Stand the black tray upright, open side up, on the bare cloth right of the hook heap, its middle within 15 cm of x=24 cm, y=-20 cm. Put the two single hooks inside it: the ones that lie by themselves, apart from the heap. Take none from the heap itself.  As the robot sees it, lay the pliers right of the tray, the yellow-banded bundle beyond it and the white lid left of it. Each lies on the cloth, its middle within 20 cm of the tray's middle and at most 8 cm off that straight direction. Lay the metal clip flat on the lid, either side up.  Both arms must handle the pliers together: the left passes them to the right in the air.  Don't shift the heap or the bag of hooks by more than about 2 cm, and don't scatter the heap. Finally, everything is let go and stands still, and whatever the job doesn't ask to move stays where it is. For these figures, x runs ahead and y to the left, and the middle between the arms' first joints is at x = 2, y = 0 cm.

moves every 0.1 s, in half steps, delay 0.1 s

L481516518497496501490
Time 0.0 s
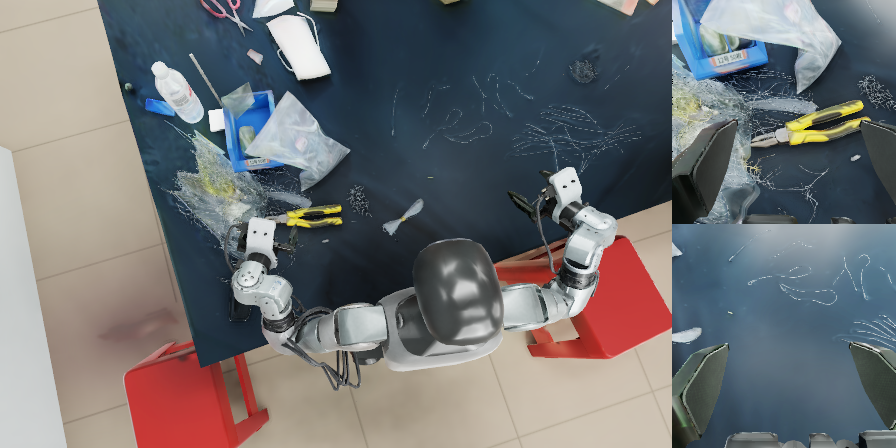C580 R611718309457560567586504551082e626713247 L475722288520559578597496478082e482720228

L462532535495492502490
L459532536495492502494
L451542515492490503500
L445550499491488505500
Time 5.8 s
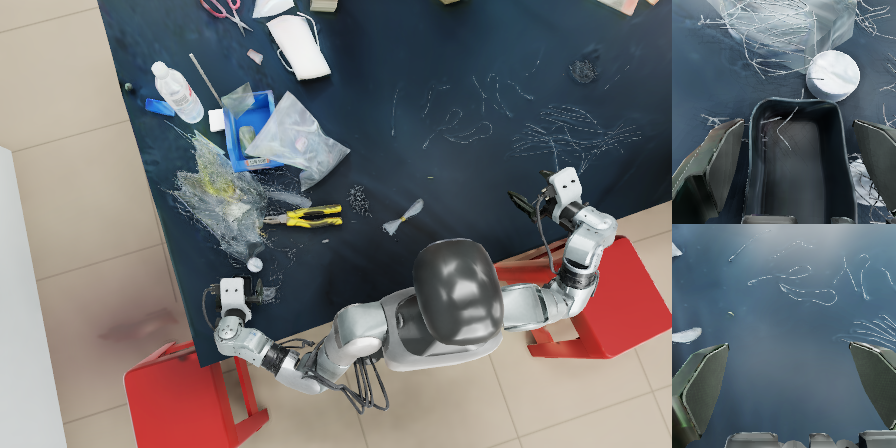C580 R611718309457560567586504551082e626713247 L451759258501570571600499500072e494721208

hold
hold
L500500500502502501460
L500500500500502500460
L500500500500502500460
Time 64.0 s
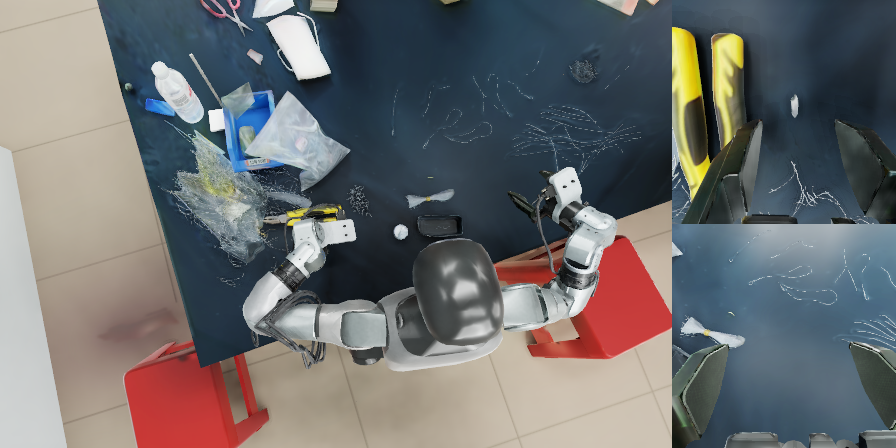C580 R611718309457560567586504552082e626713247 L500756281518598501517498401048e473701241

L509514504500500500474
L508516502500500500485
L505516498
L503516497
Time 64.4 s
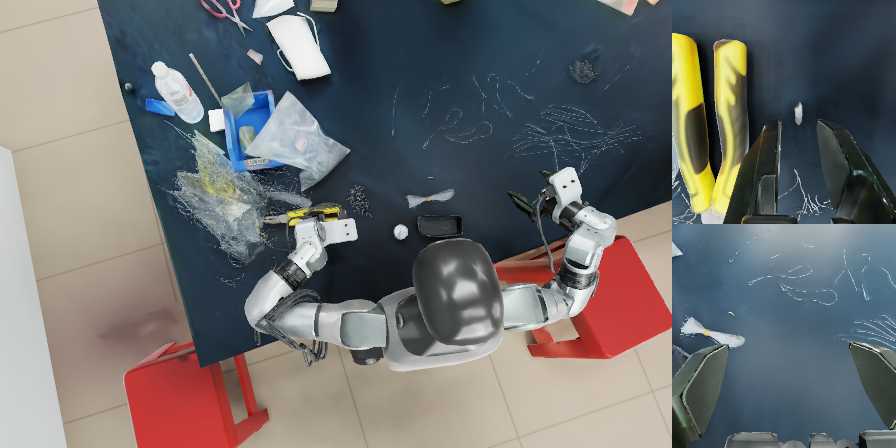C580 R611718309457560567586504552082e626713247 L501757282517598502517499401023e473703242

L506518496
L503514497
L503514497
L503514497
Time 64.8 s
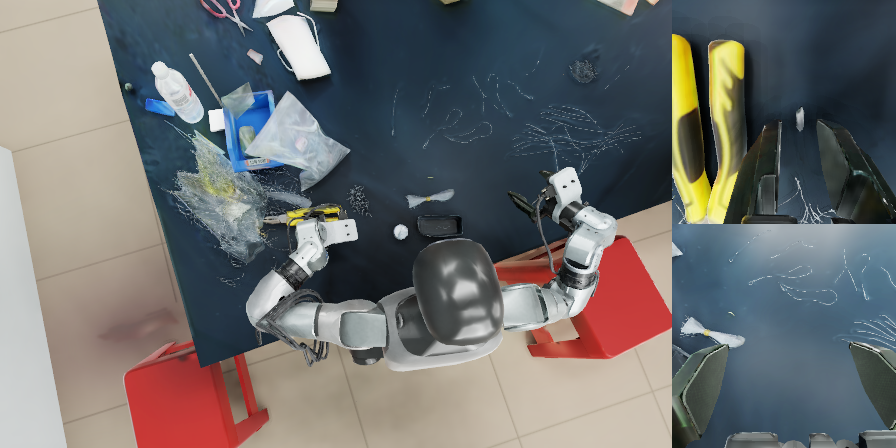C580 R611718309457560567586504552082e626713247 L501759282517598503518500402023e474704242

L504512495
L504508495
L503506497
L504504495
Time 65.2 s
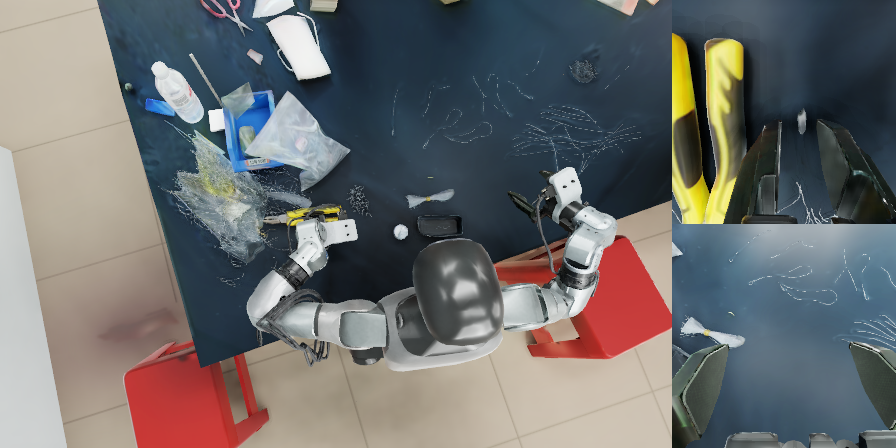C580 R611718309457560567586504552082e626713247 L501760282517599503517500402023e474705242

L504504495
L504504495
L503504497
L503504497
L503504497
L503502497498500499477
L503500497498500499477
L501500498500500500490
hold
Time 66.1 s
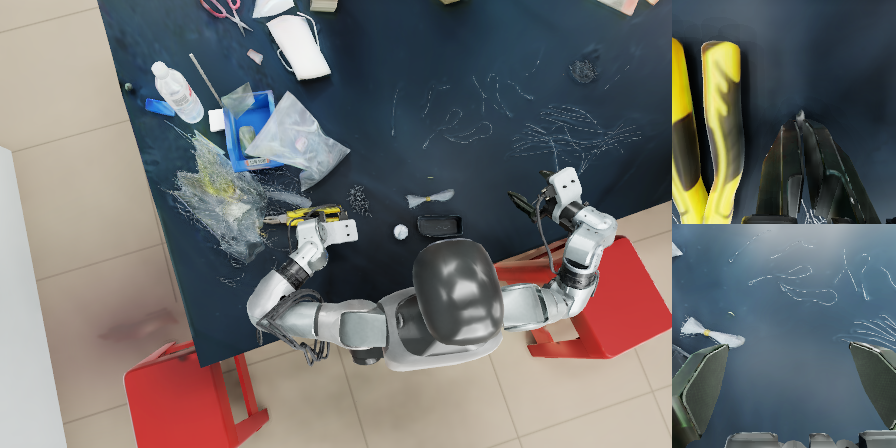C580 R611718309457560567586504552082e626713247 L502760282517598502517499401004e474704242

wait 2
L503470499502500496497
L503440497501502494497
L540424503501508483497
L575426508504514473497
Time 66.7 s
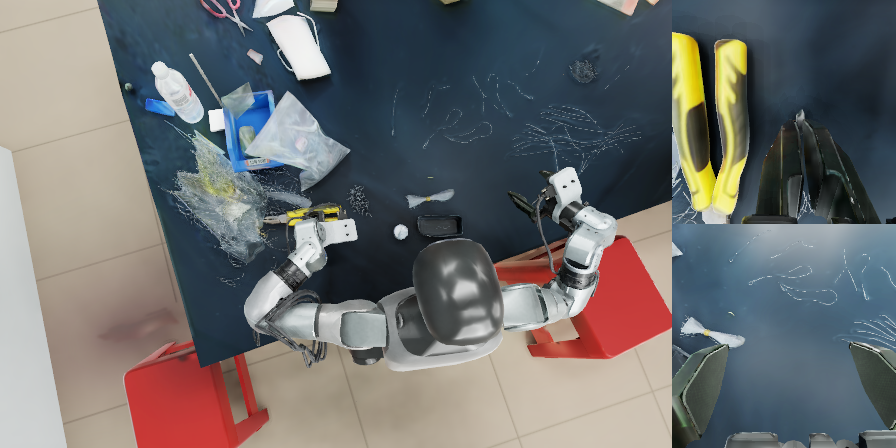C580 R611718309457560567586504552082e626713247 L502755282519598503516500401004e473702243

L594452510503518475497
L590478506499518482497
L582498502497520488497
L577504500495522496497
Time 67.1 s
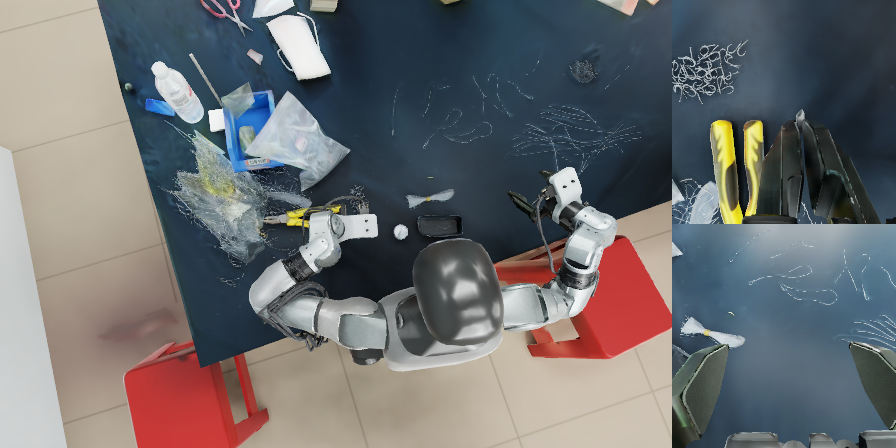C580 R611718309457560567586504552082e626713247 L518747285533594503506501400004e476704250

L577504500497526501497
L572504500498526505497
L569508498496528509497
L571506504498532514497
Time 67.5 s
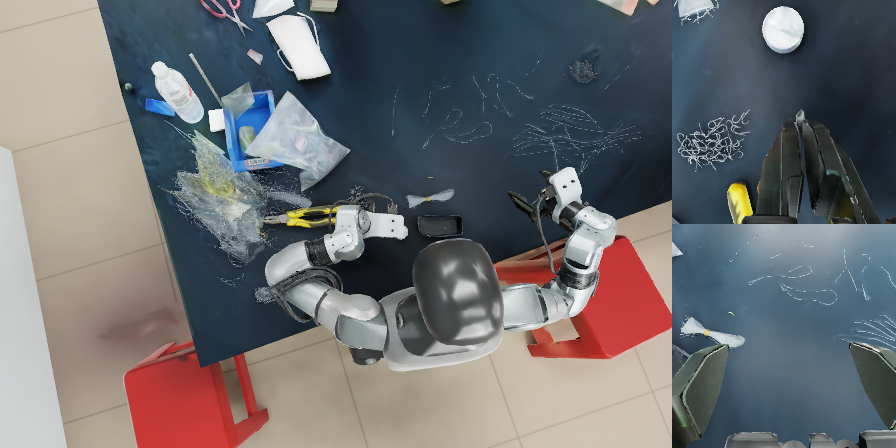C580 R611718309457560567586504552082e626713247 L532746286534594497490501401004e483708262

L549506503499524513497e548482559
L543510502500524515497e548478553
L542514499500524515497
L543510502500524513497
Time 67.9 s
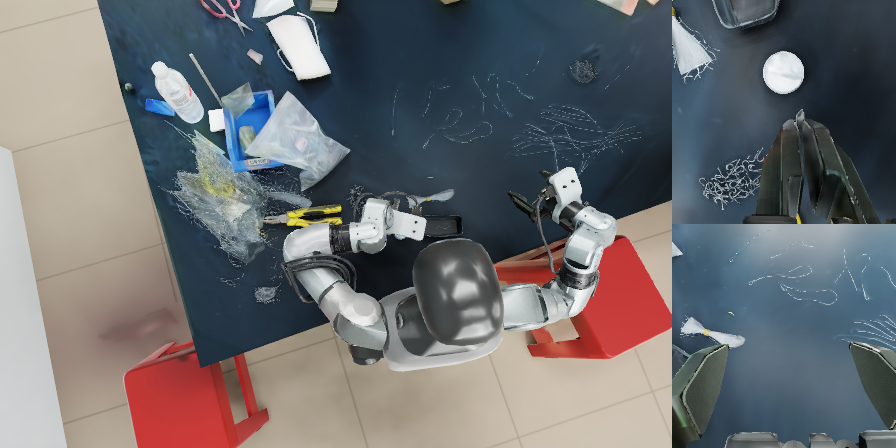C580 R611718309457560567586504552082e626713247 L542747286527596493473500404004e492706272

L527518504503520512497
L519522506504518511497
L519522506505520509497
L516518507505516509497
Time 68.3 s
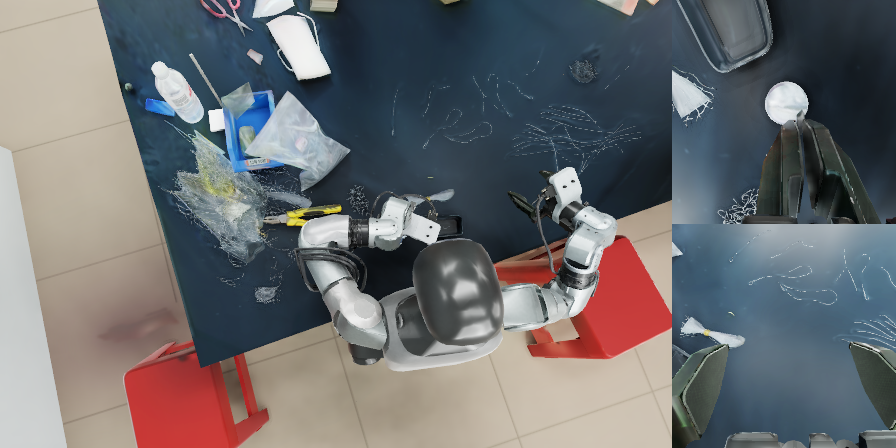C580 R611718309457560567586504552082e626713247 L547751286519598490462498408004e499705277

L510508507506512507497
L506506507505506502497
L503506508
L504508506
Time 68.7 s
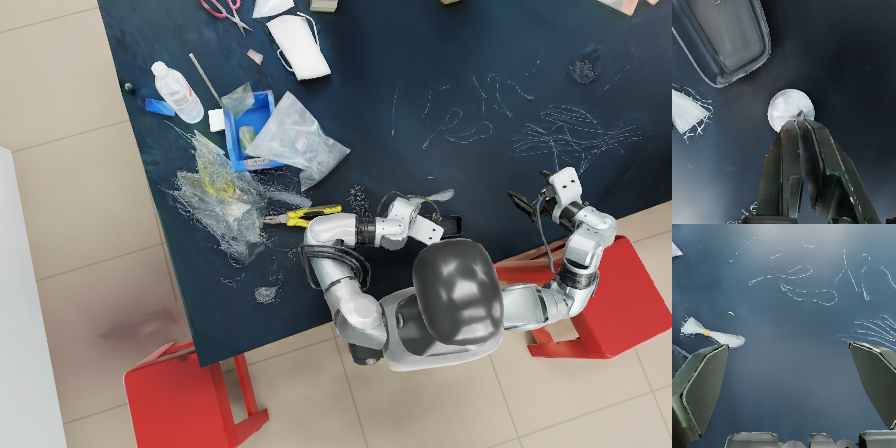C580 R611718309457560567586504552082e626713247 L549754286515598491457498410004e502705278

L502510505
L505510504
L505508504
L505504502
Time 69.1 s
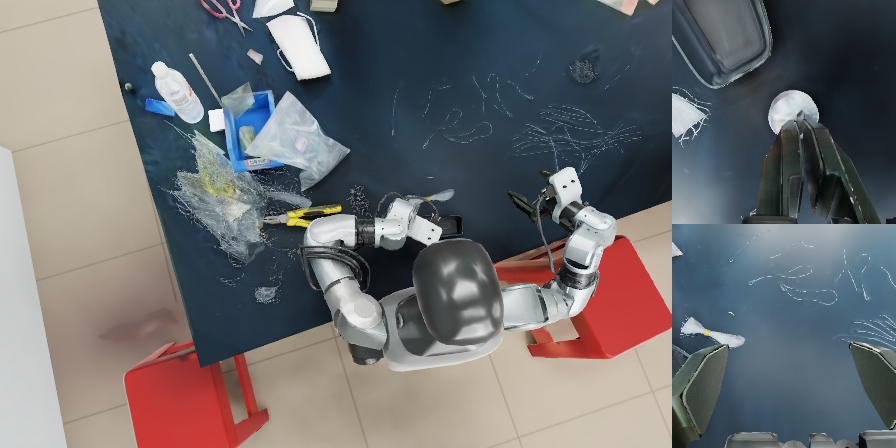C580 R611718309457560567586504552082e626713247 L549756287515598491457498410004e501706277

L505500502
L505498502
L503496503
L503496503
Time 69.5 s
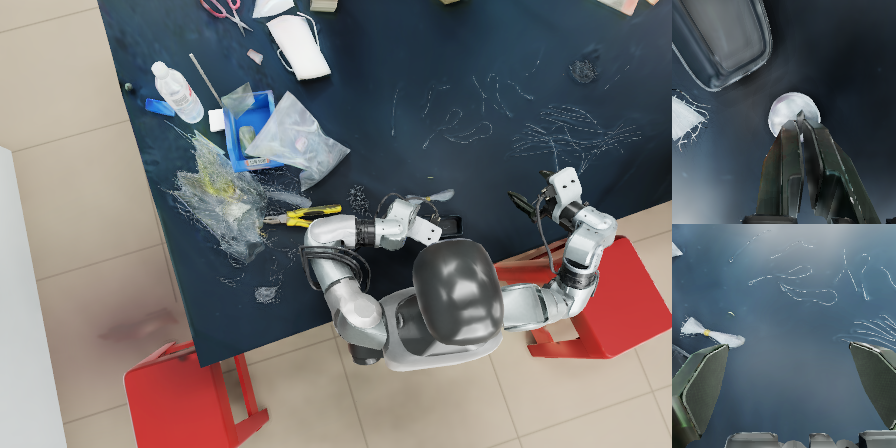C580 R611718309457560567586504552082e626713247 L549757287515598491457499410004e502707277

L503496503
L503496503
L503496503
L501496503
hold
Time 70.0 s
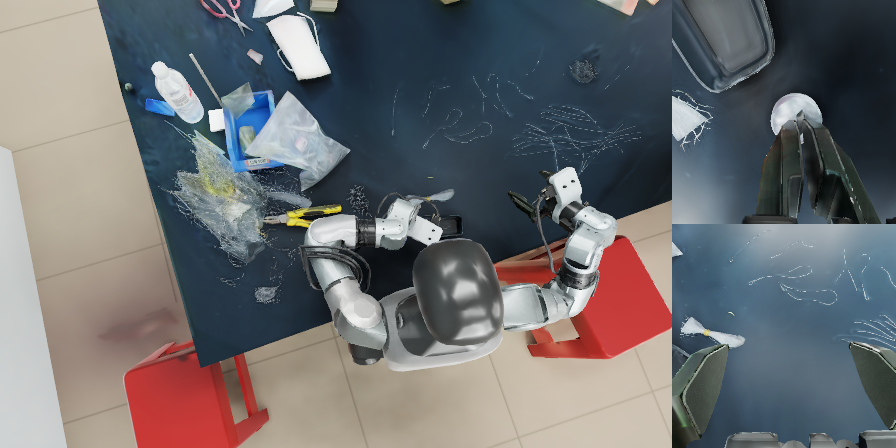C580 R611718309457560567586504552082e626713247 L549756287515598492456499410004e502707277

hold
hold
L502482501500500500540
L500466500500500500540
L474464513498496499540
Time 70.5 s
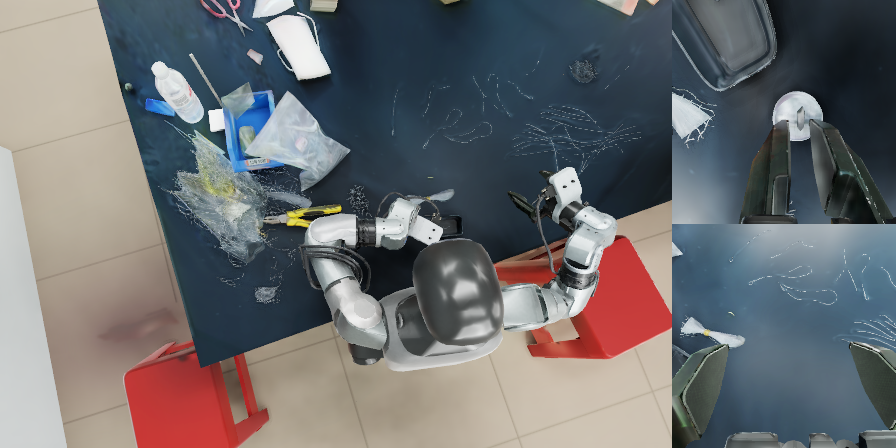C580 R611718309457560567586504552082e626713247 L549755288515599493456500410023e501706278

L448476522496490498527
L444484527496488498513
L445492523497490497500
L436498524495488496500
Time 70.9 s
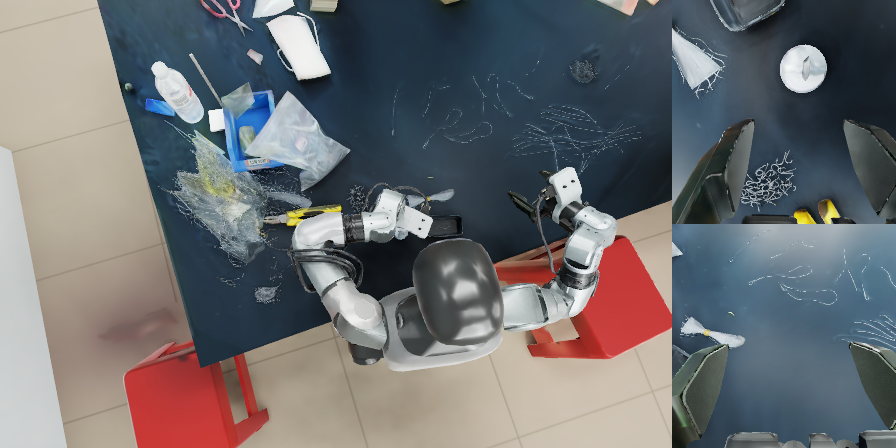C580 R611718309457560567586504552082e626713247 L541750292516599493461500408059e495702276

L425502529495484496500
L451500520498490495500
L450500517498490495500e467480476
L440502516498488495500e465478471
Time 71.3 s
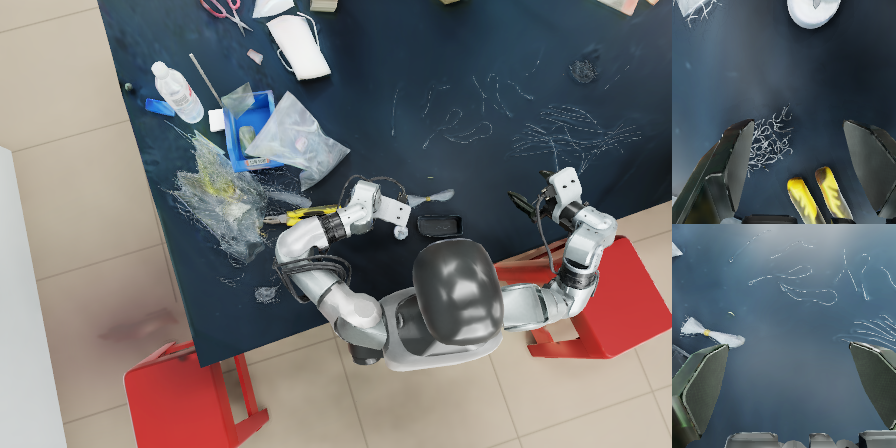C580 R611718309457560567586504552082e626713247 L530750296518598494468500405059e487700271

L422502522497482497500
L448504513497488497500
L447502511498488495500
L437502508498486495500
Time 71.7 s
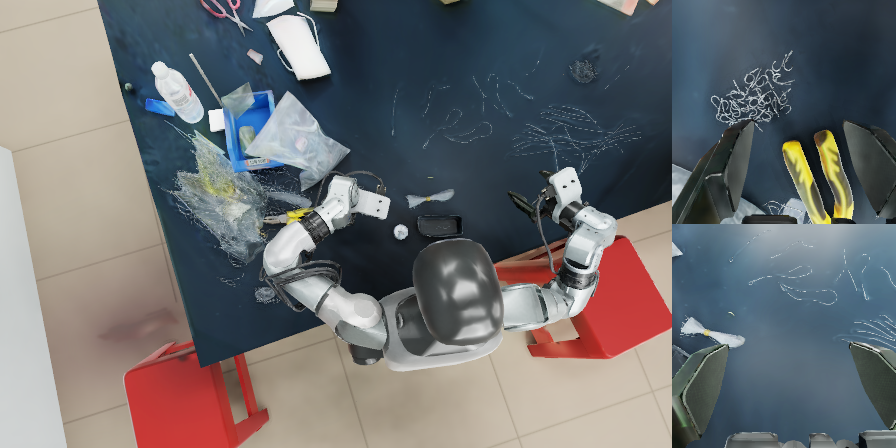C580 R611718309457560567586504552082e626713247 L519750299519598494475499403059e482697266

L421502510498482495500
L444500507500486496500
L444500503498486495500
L435500499498484495500
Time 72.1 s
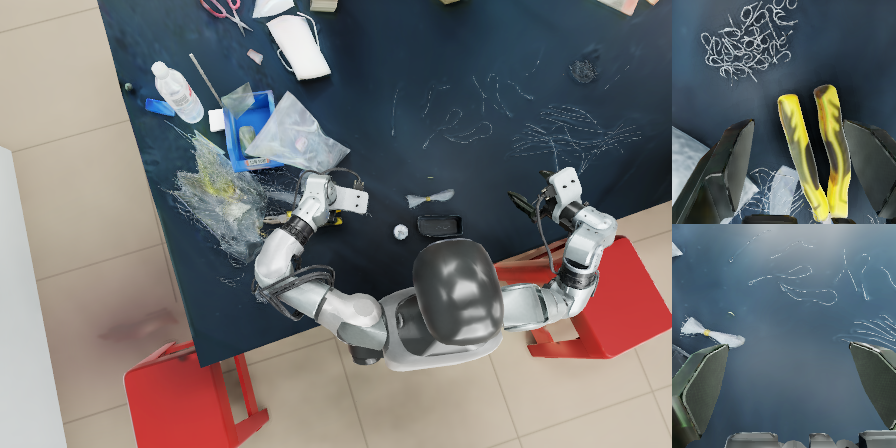C580 R611718309457560567586504552082e626713247 L507751301521598496483499401059e478695261

L417500499498478495500
L441500499500484496500
L443500496501484494500
L441500490500484496500
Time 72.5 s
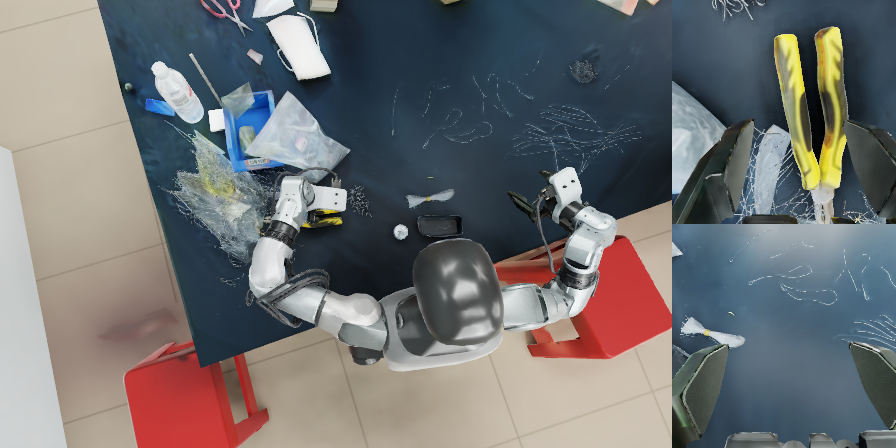C580 R611718309457560567586504552082e626713247 L496751301523597497492499400059e476694257

L435500488500484496500
L448498489500486496500
L464500492500490496500
L470500493500490496500
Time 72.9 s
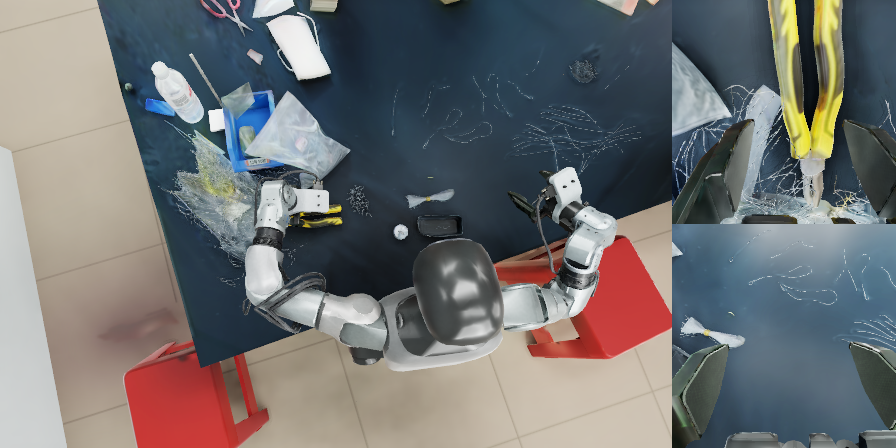C580 R611718309457560567586504552082e626713247 L487751299524597499498499400059e474693254

L473500492499490497500
L472498489499490497500
L476498491501492498500
L478500490501492498500
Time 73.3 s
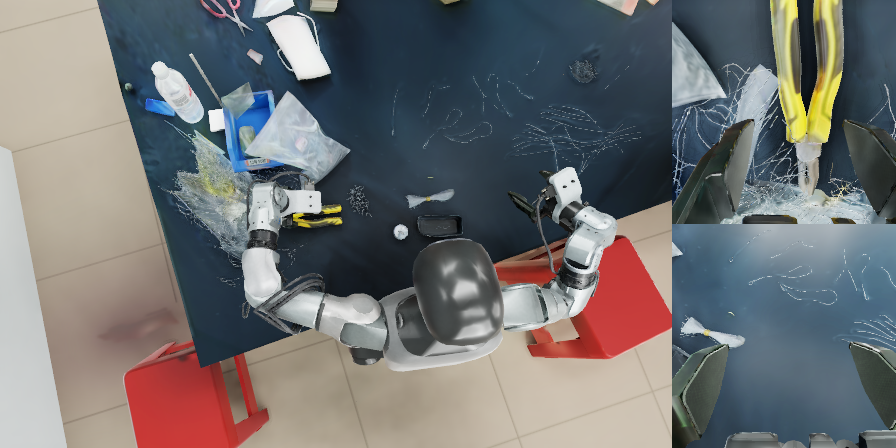C580 R611718309457560567586504552082e626713247 L483751298525597500502499400059e474693253

L482500492501492498500
L481500494499492497500
L481500494499492497500
L483500494499492497500
